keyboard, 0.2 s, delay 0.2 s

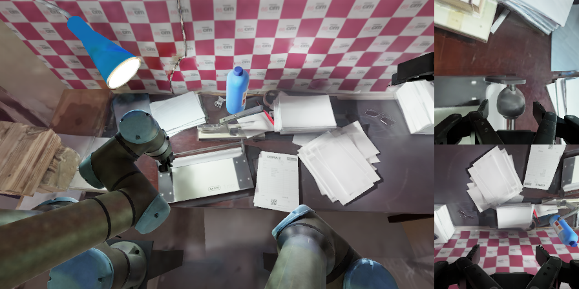R 374 320 286, 3 88 48, -100 1 5, 88. L -196 696 294, -4 98 19, -17 -19 97, 72. Camera 748, -3 90 44, 100 3 0

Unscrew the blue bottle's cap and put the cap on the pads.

L> d1 r10 s2 z10
